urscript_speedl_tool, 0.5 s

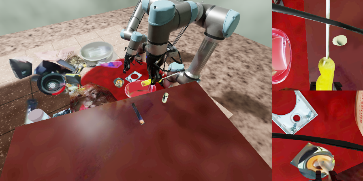R -97 712 782, -35 92 -19, 21 -12 -97, 14. L 78 442 419, 0 100 1, 24 1 -97, 28. Camera 874, 0 78 63, 100 0 0

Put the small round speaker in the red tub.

speedl(in_tool([0.092, -0.020, 0.148, -0.01, -0.28, -0.01]), a=5) # right
rq_move(215) # right
speedl(in_tool([-0.001, 0.000, 0.000, 0.00, 0.00, 0.00]), a=5) # left
rq_move(255) # left
